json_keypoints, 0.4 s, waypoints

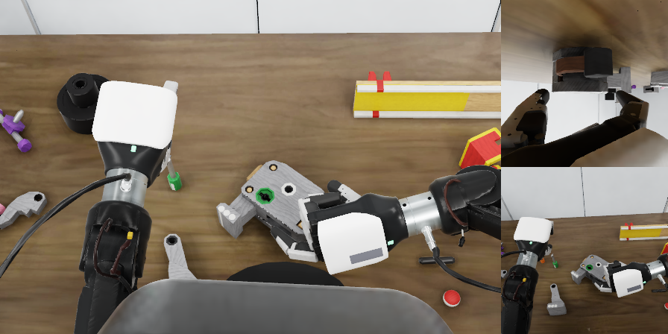R 416 -33 57, 67 55 -50, -64 77 0, 90, tips -5 82 187, -4 192 181, -14 122 115, -33 124 111, -52 127 109. L 504 148 152, 59 -10 -80, 79 -18 59, 32, tips 9 116 181, 8 167 177, 17 123 114, 36 124 110, 55 127 108. Camera -5 -6 864, 52 5 -85, 0 -100 -6
{"right": {"points": [335.4, -99.1, 117.2, 450.7, -75.1, 57.6, 380.3, 9.4, 57.1], "thumb": [-5.0, 82.3, 186.9], "index": [-4.2, 191.6, 181.2], "middle": [-14.1, 122.2, 114.7], "ring": [-33.3, 124.1, 111.3], "little": [-52.2, 127.4, 108.8]}, "left": {"points": [433.7, 159.9, 248.6, 524.5, 143.6, 167.6, 483.3, 152.9, 136.5], "thumb": [9.4, 115.7, 181.0], "index": [7.6, 167.3, 176.8], "middle": [17.2, 123.4, 114.3], "ring": [35.6, 123.9, 110.3], "little": [54.9, 127.1, 107.5]}}

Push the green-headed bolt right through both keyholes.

{"right": {"points": [335.4, -99.2, 117.3, 452.9, -77.7, 57.7, 378.3, 12.0, 57.1], "thumb": [-5.0, 82.4, 186.9]}, "left": {"points": [409.6, 148.8, 217.7, 511.4, 141.4, 149.6, 477.7, 162.7, 116.5]}}
